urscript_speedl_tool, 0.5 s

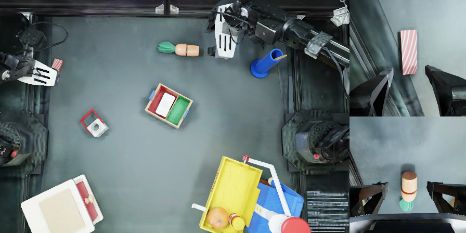R 128 750 308, -25 97 2, -5 0 -100, 60. L -367 801 216, 8 97 24, 96 0 -29, 49. Camera 835, 4 99 11, 100 -4 0

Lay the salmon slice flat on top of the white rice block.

speedl(in_tool([0.000, 0.000, 0.000, 0.00, 0.00, 0.00]), a=5) # right
rq_move(19) # right
speedl(in_tool([0.003, 0.000, 0.022, 0.00, 0.00, 0.00]), a=5) # left
rq_move(60) # left
